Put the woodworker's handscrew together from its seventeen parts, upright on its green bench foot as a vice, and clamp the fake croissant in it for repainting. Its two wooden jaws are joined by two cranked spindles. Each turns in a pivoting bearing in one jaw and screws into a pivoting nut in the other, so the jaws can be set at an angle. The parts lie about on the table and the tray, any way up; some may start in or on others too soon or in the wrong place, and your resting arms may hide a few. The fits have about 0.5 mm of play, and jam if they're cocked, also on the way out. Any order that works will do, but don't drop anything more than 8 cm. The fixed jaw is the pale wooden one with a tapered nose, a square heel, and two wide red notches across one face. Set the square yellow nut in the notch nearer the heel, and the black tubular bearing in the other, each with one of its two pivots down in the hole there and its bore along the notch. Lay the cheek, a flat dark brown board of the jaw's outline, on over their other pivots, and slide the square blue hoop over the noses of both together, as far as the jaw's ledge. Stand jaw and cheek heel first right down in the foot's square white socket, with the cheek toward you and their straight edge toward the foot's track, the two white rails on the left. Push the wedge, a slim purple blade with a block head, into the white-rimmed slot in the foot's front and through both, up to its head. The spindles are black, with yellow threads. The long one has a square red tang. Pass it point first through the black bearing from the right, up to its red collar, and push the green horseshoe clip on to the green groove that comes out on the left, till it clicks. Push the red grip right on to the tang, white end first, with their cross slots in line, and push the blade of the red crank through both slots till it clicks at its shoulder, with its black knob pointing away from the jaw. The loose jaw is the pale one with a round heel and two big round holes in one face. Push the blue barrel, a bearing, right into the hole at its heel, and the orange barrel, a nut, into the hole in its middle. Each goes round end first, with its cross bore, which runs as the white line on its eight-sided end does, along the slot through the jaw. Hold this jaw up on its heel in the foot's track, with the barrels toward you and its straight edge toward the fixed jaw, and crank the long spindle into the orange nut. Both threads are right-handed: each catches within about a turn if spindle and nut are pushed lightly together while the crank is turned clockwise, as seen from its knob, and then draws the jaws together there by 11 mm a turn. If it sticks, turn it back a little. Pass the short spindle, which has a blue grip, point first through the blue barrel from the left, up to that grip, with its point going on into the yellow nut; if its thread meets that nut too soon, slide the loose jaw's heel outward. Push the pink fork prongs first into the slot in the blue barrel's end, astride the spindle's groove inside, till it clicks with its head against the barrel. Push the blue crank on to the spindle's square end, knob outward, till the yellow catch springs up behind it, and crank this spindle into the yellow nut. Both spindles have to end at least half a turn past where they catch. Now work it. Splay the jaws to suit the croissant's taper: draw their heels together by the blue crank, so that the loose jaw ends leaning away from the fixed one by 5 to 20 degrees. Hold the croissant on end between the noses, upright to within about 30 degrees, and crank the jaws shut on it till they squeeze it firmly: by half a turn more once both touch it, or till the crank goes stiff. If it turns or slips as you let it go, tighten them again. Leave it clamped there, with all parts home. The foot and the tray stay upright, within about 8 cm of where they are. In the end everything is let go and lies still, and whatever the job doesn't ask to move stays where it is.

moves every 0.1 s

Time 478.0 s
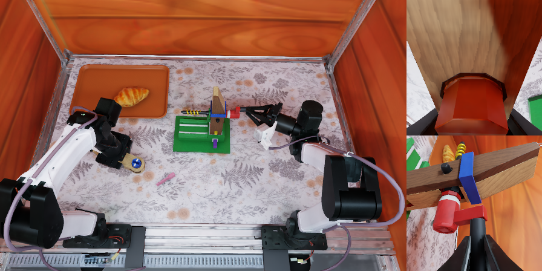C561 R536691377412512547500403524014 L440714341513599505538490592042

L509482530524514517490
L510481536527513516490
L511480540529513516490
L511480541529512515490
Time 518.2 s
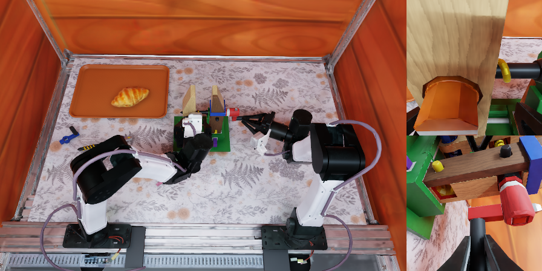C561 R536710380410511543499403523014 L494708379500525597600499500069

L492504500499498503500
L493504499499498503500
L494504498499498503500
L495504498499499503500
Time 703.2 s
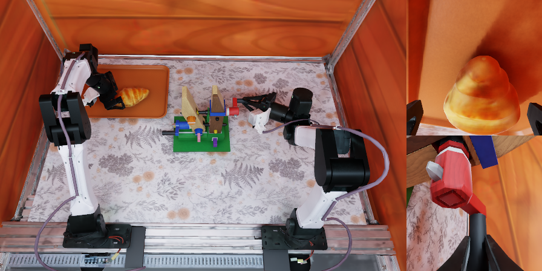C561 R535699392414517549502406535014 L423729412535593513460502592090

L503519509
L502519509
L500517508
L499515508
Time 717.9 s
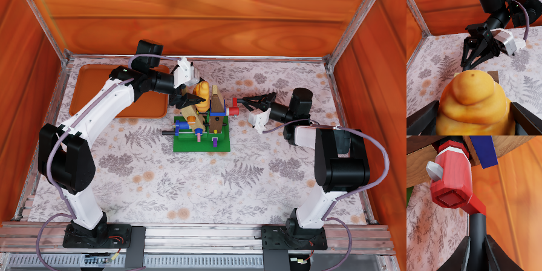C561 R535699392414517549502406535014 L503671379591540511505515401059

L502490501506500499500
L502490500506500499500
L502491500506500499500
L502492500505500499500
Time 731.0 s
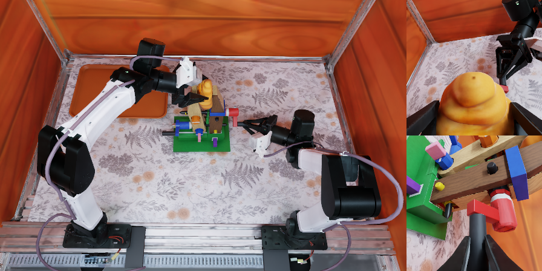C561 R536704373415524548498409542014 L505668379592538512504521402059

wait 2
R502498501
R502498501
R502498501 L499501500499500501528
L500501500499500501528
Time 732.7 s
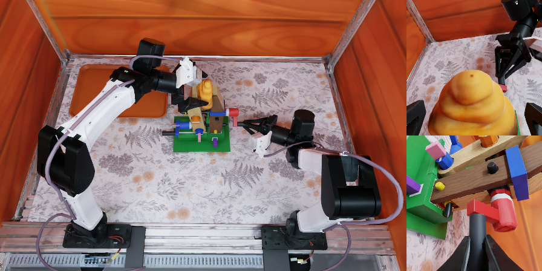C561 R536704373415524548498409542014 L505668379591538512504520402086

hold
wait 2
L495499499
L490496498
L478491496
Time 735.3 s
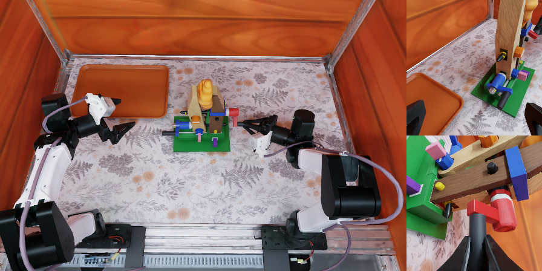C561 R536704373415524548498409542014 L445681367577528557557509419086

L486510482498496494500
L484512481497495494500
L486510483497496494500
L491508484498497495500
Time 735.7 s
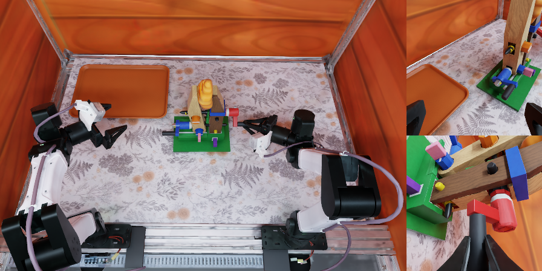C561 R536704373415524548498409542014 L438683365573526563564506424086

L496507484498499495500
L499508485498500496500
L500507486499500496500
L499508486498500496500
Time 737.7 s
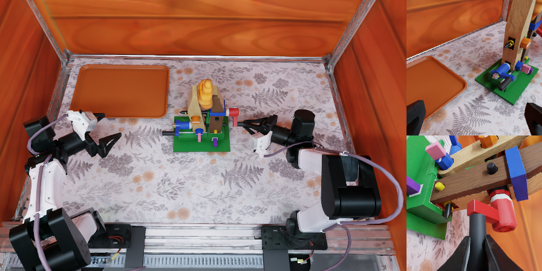C561 R536704373415524548498409542014 L434687359571524566568500426086

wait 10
R500494501504500500490
R499488502507499501490
R499480503512498501490
R498471505517497502490
R497463506522496502490
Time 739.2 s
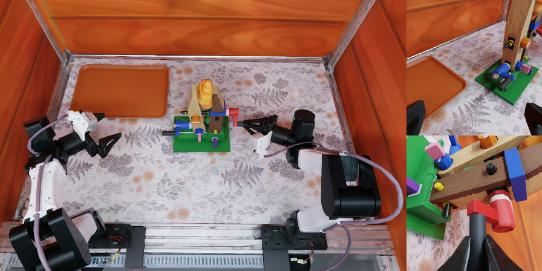C561 R536704373415523548498409541014 L434687359571524566568500426086

R497455508526496503490
R497450508528496503490
R496444509530495503490
R496446509528496503490
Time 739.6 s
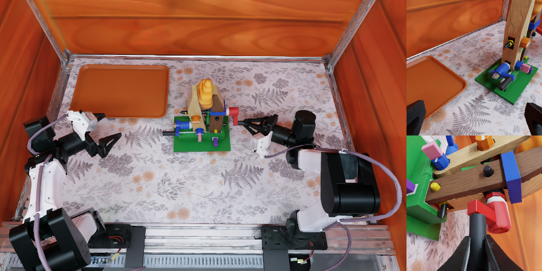C561 R536703373414519548499407536014 L434687359571524566568500426086

R496448508527496503490
R496449507525496503490
R495449506525496503490
R495450506524496502490
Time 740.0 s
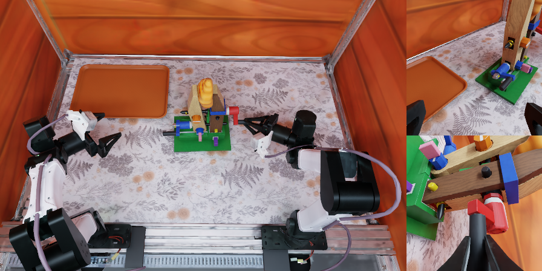C561 R536702374414518548499406533014 L434686359571524566568501426086

R495450506523496502490
R495451506523496502490
R495451506523496502490
R496451506523497502490
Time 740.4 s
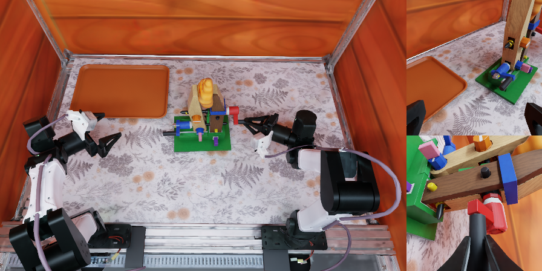C561 R536702374414518548499405533014 L434686359571524566568501426086

R496452506522497502490
R497454506522497502490
R497455506521498502490
R498458505520498502490
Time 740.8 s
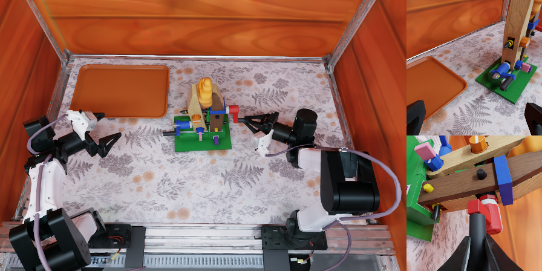C561 R536700374414516548499405531014 L434686360571524566568501426086

R498461504520499502490
R498463504520499501490
R499465504520499501490
R499466504520499500490
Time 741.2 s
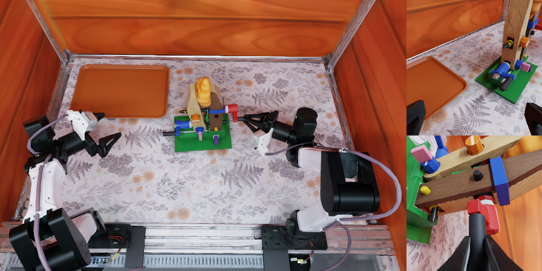C561 R535698374413515547500405531014 L434686360571524566568501426086

R501468504519500500490
R501470504519500500490
R501472504518500500490
R501473503518500500490
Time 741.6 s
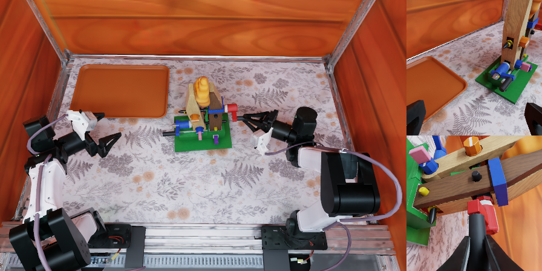C561 R535698374413514547500405530015 L434686360571524566568501426086

R501473503518500500490
R501474503517500500490
R502476503517500500490
R502478503516500501490
R502479503515500501490
R502481503514500501490
R502483503514500501490
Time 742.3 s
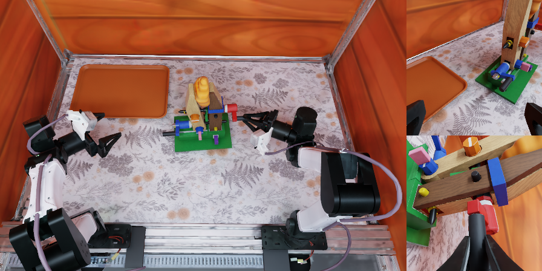C561 R534697374413514547501405531015 L434686360571524566568501426086

R503485503513500501490
R503487502512500501490
R503488502512500501490
R503490502511500501490
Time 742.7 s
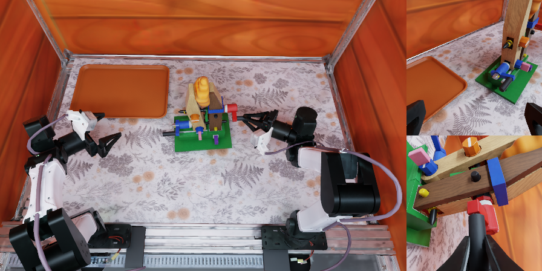C561 R534697374413514546501405532015 L434686360571524566568501426086

R503492502510500501490
R504494502510500501490
R504496502509500501490
R504497502509500501490
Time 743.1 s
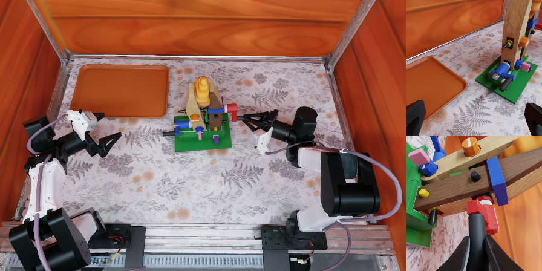C561 R534697374413514546502405533015 L434686360571524566568501426086

R504499501508500501490
R504501501507500501490
R505503501506500501490
R505505501506500501490
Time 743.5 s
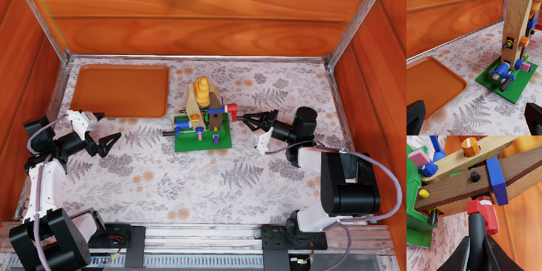C561 R534697374413514546502406533015 L434686360571524566568501426086

R505506501505500501490
R505507501505500501490
R505507501505500501490
R505507501505500501490
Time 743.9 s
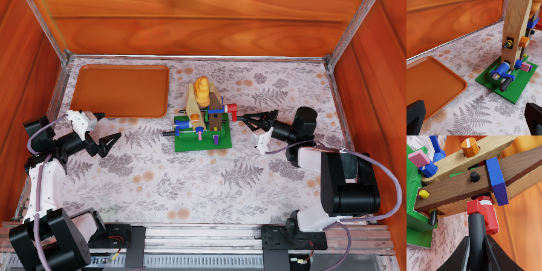C561 R534697374412514546503406534015 L434686360571524566568501426086

R505507501505500501490
R505507501506500500490
R505507501506500500490
R505507501506500500490
R505507501506500500490
R505507501506500500490
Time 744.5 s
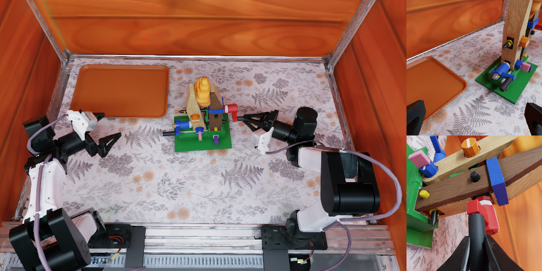C561 R535698374412514546503406535015 L434686360571524566568501426086

R504505501507500500490
R501502501508500500490
R499498501509500499490
R498496501510501499490
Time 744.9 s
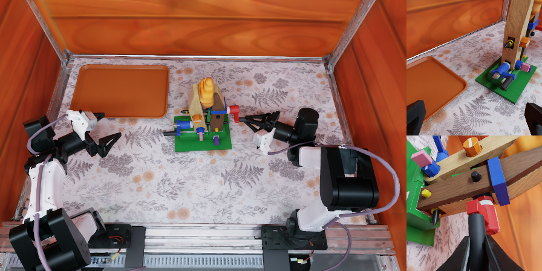C561 R536700374412514545504407536015 L434686360571524566568501426086

R499496501509501499490
R499495501509501499490
R499495501508501499490
R499495501507501499490
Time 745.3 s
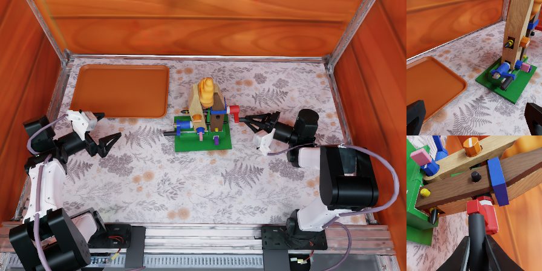C561 R536700374412513546504406534015 L434686360571524566568501426086

R499495501506501499490
R500495502506501499490
R500495502506501499490
R500495502505501499490
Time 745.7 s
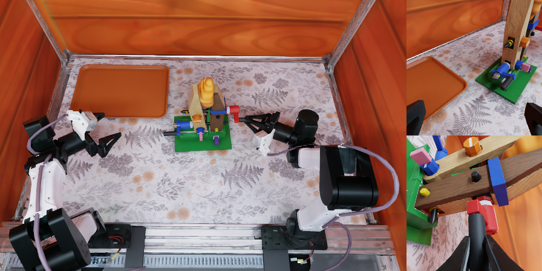C561 R536700374412513546504406533015 L434686360571524566568501426086

R500495502505500499490
R500495502505500499490
R500498502504500499490
R500501502503500500490
R500505502502500500490
R500508501500500500490
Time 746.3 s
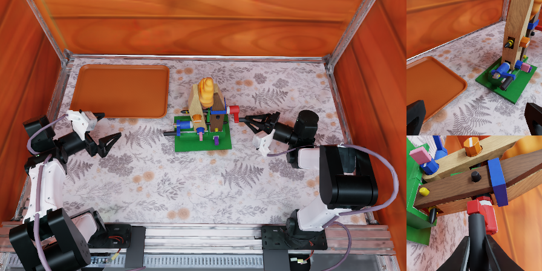C561 R536700374412512546504405531015 L434686360571524566568501426086

R500508501
R500511501
R500514501496500500490
R501515501495500500490
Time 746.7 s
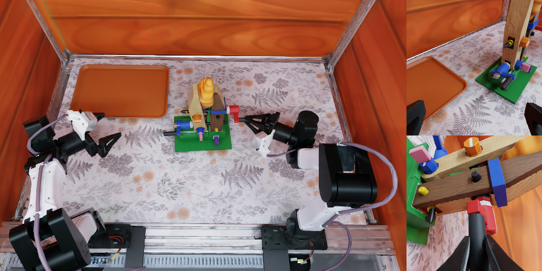C561 R536700374412511546504404529015 L434686360571524566568501426086

R501518501493500500490
R501520500492500501490
R501520500491500500490
R501520500491501500490
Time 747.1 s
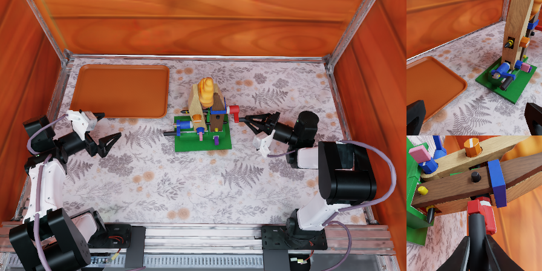C561 R536700375412510546504404527015 L434686360571524566568501426086

R500520500490501500490
R500520500490501500490
R501520500490501500490
R501520500490501500490
R500520500490501500490
R501520500490501500490
R501520500490501500490
R501520500490501500490
R501520500490501500490
R501520500490501500490
R500520500490501500490
R500520500490501500490
R501520500490501500490
R501520500490501500490
R501520500490501500490
R501520500490501500490
R502520499490501500490
R503520499490501500490
R503520499490501500490
R503520499490501500490
R503520499490501500490
R503520499490501500490
R503520498490501500490
R503519499490501500490
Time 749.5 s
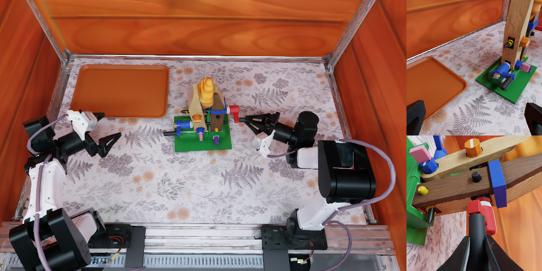C561 R536700375411509545504404526015 L434686360571524566568501426086

R503519498489501500490
R502518498489502500490
R502518498490502500490
R501518498490502500490
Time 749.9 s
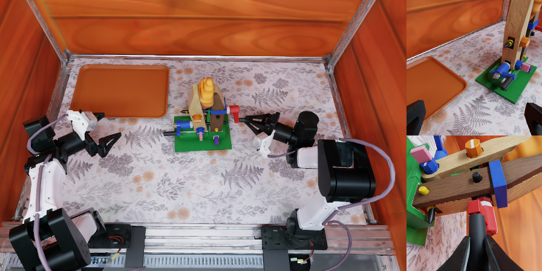C561 R536701375411509545504404527014 L434686360571524566568501426086

R502517498490502500490
R501515498491502500490
R502514498492502500490
R501513498492502500490
R501513498492502500490
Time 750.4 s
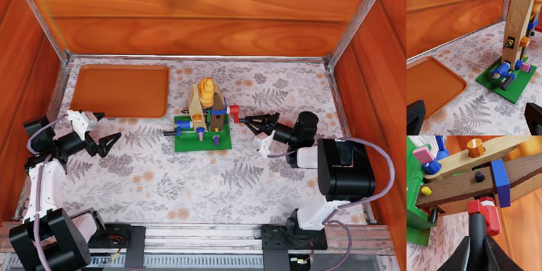C561 R536701374411510544504404528014 L434686360571524566568501426086

R501512498493502500490
R502511498494502499490
R502511499494502499490
R501510498495501499490
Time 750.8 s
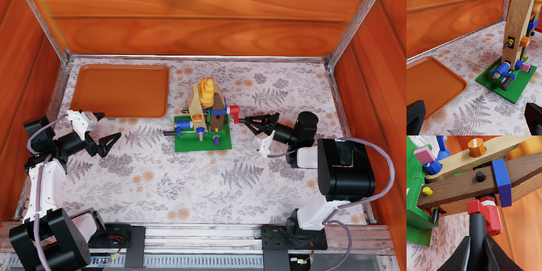C561 R536702374411510544504405529014 L434686360571524566568501426086

R501510498495501499490
R501510498495501499490
R501507498496501499490
R500505499497501500490
R500501499
R500498499499500500490
R501495500
R500493500500500500490
R500493500
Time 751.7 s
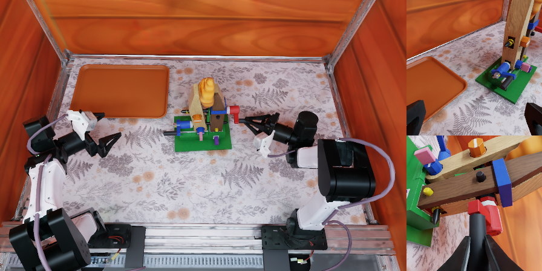C561 R536702374411510544504405531014 L434686360571524566568501426086

R500493500
R500493500
R500493500
R500493500
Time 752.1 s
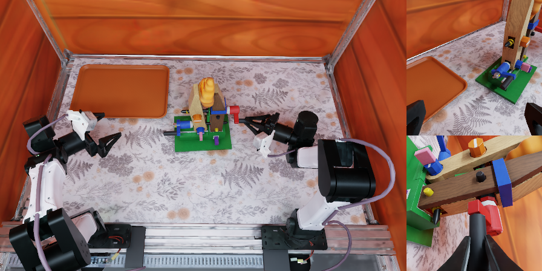C561 R536702374411511544504405531014 L434686360571524566568501426086

R500493500
R500493500
R500493500
R500493500502500500532
R500493500502500500532
R500492500502500500525
R500488501506500500500
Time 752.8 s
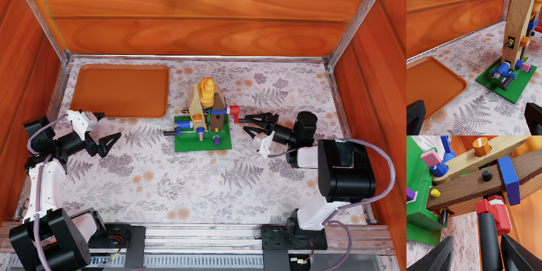C561 R536704374411513544504407536045 L434686360571524566568501426086

R500487502507500500500
R500487502507500500500
R500489502506500500500
R500491502506500499500
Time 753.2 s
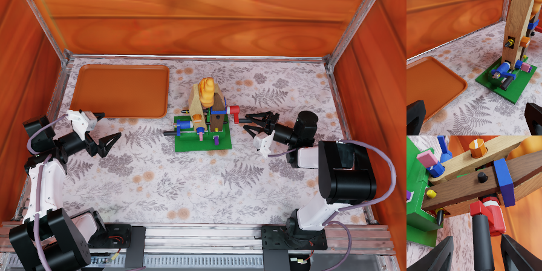C561 R536702374411512544504406534045 L434686360571524566568501426086

R500493502504500499500
R500496501503500500500
R500498501
hold
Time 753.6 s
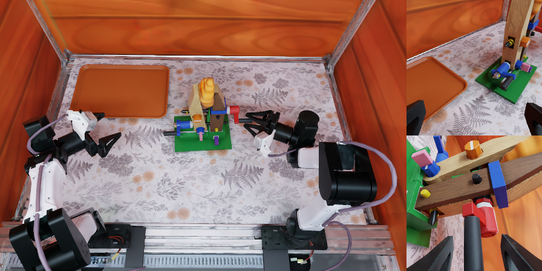C561 R536700374411510544504405530045 L434686360571524566568501426086

hold
R500502501
R500503501
R500503501
R500503500
R500503501
R500503501
R500502500
R500502501
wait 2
